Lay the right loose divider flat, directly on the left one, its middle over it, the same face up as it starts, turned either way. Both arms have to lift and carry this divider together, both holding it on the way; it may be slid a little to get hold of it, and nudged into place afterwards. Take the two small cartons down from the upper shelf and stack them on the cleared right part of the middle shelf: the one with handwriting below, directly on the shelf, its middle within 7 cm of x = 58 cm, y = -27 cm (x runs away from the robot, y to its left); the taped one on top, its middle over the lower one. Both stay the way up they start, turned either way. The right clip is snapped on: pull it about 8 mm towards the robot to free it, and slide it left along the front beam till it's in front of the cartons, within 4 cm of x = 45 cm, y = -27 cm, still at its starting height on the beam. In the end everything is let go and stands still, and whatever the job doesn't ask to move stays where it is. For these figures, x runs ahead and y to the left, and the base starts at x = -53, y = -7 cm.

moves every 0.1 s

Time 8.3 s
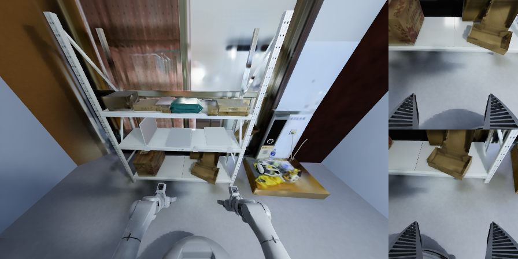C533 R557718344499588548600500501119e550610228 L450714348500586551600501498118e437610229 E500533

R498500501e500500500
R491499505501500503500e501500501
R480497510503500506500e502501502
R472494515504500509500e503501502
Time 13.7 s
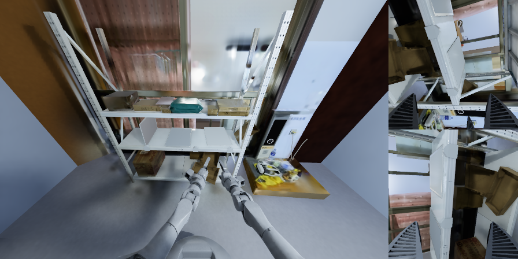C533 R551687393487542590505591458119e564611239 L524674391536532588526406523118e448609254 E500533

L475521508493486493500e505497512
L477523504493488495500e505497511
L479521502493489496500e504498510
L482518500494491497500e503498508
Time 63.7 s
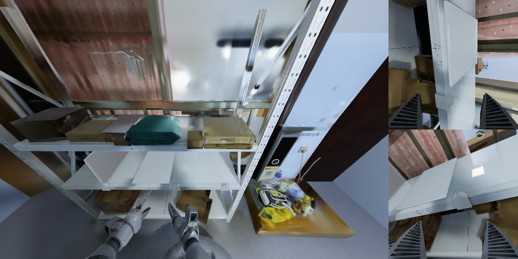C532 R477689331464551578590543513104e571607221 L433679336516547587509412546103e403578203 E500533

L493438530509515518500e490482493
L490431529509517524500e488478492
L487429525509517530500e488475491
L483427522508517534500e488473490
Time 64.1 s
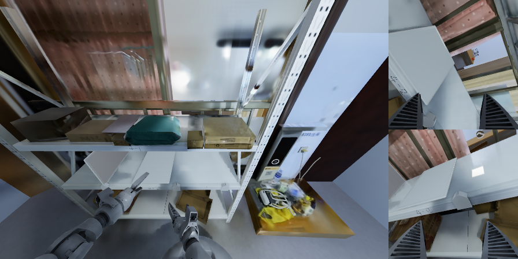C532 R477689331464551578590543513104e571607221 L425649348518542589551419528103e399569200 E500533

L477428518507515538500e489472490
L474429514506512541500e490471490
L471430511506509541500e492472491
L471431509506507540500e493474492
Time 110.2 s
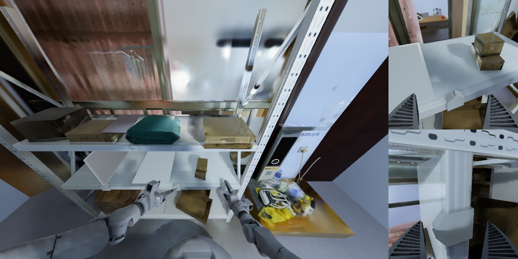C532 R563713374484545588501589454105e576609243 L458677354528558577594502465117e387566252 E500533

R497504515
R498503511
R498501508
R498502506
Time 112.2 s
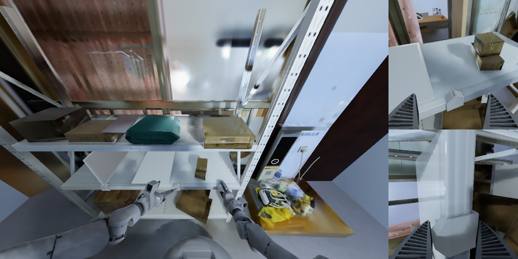C534 R555714368487545588500589454081e567609238 L458677348530558576593502462117e384566248 E500533

R483500500
R487500501
R486500501
R485500500
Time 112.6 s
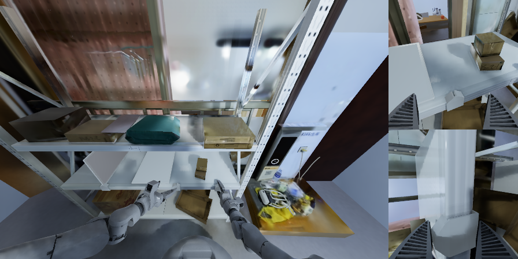C534 R550714368487545588500589454081e564609238 L458677348530558576593502462117e384566248 E500533

R484500500
R484500500
R484500500
R484500500
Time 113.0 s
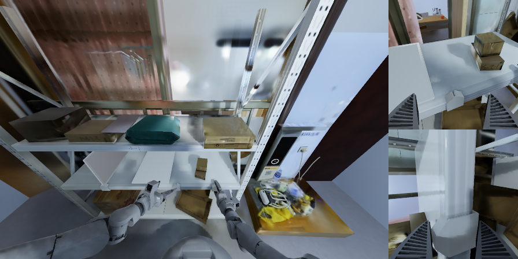C534 R544714368487545588500589454081e561609238 L458677348530558576593502462117e384566248 E500533

R484500500
R486500500
R486500500
R485500500
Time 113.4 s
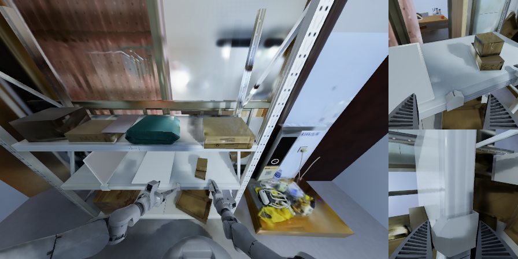C534 R538714368487545588500589454081e558609239 L458677348530558576593502462117e384566248 E500533

R484500501
R484500501
R484500500
R484500500
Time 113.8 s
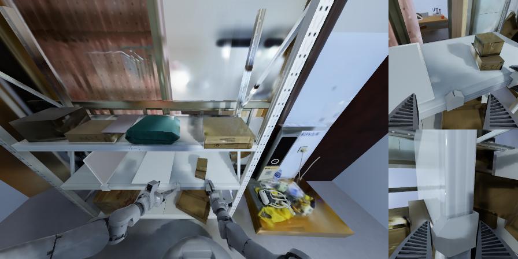C534 R533714368487545588500589454081e554608240 L458677348530558576593502462117e384566248 E500533

R485500500
R487500500
R492500503
R497500506
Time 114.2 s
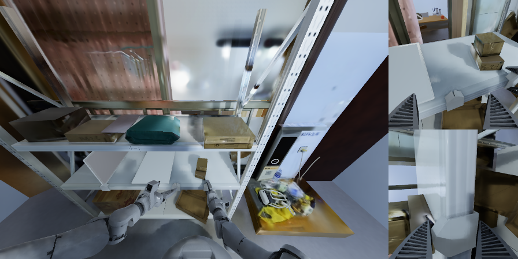C534 R528714369487545588500589454081e551607242 L458677348530558576593502462117e384566248 E500533

R499500505
R498500502
hold
hold
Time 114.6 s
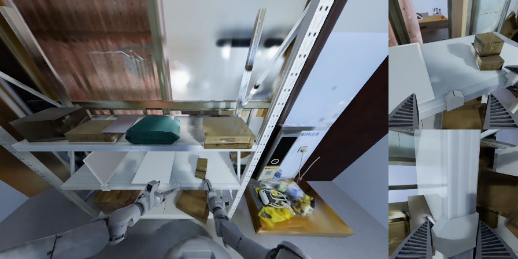C534 R529714370487545588500589454081e550607244 L458677348530558576593502462117e384566248 E500533

R498500499499500501525
R499500499499500501525
R500500500500500500523
R502503498499500500505
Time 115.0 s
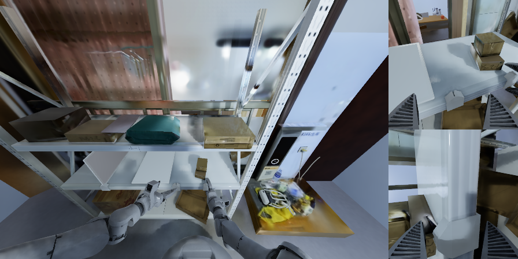C534 R528714370487546588500589454104e550607243 L458677348530558576593502462117e384566248 E500533

hold
hold
R501501498
R501499493500500500511
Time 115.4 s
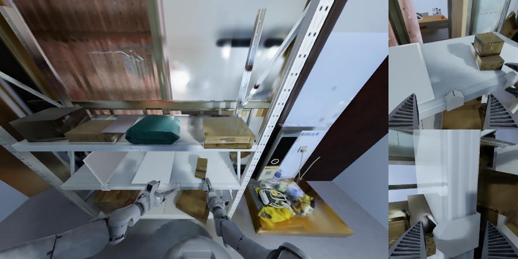C534 R528714370486546588499589454107e551607242 L458677348530558576593502462117e384566248 E500533

R501497488500500500511
R502498485500500499506
R502498484
R502497484
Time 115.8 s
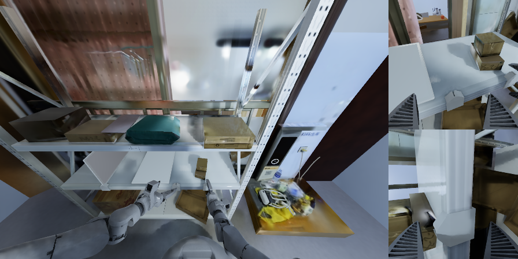C534 R527712365486546588499589454114e554608235 L458677348530558576593502462117e384566248 E500533

R502497484
R502497484
R502498485
R502499489
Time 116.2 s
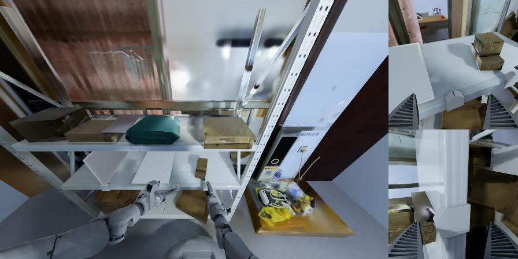C534 R528711359486546588499589454114e557609228 L458677348530558576593502462117e384566248 E500533

R501497489500500500506
R501493488500500500506
R502493487
R503493486
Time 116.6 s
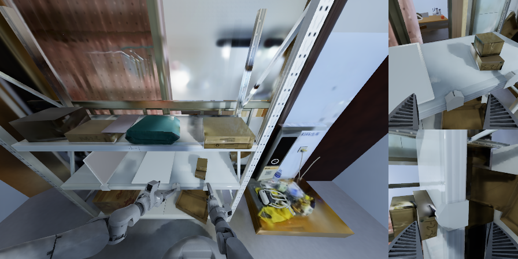C534 R527709355486546588499589454119e559608223 L458677348530558576593502462117e384566248 E500533

R503493486
R503493486
R503493487
R503494489
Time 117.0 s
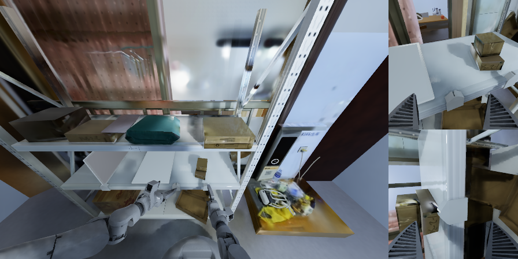C534 R527706350486546588499589454119e561608217 L458677348530558576593502462117e384566248 E500533

R503497494
R503499498
R503499500
R503499501
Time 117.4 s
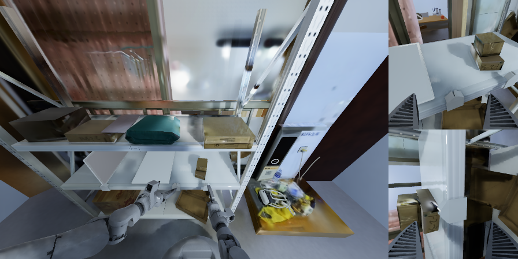C534 R527706348486546588499589454119e562607215 L458677348530558576593502462117e384566248 E500533

R502499501
hold
hold
hold
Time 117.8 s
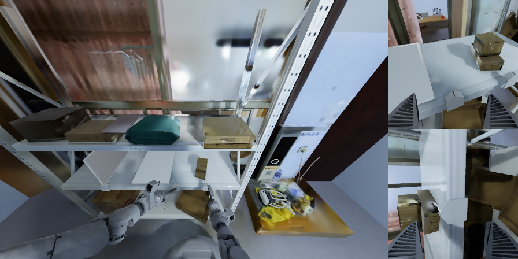C534 R528705349486546588499589454119e562607215 L458677348530558576593502462117e384566248 E500533

hold
hold
hold
hold
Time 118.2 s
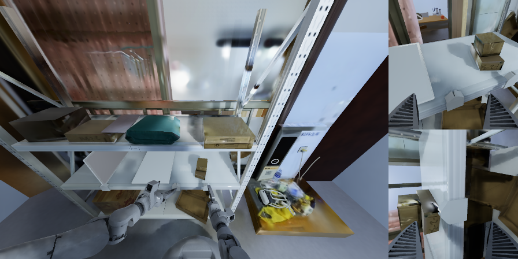C534 R528705349486546588499589454119e562607215 L458677348530558576593502462117e384566248 E500533

hold
hold
hold
hold
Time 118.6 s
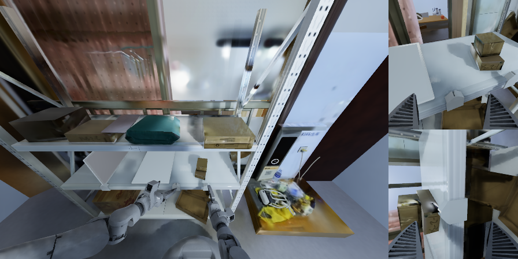C534 R528705349486546588499589454119e562607215 L458677348530558576593502462117e384566248 E500533

done
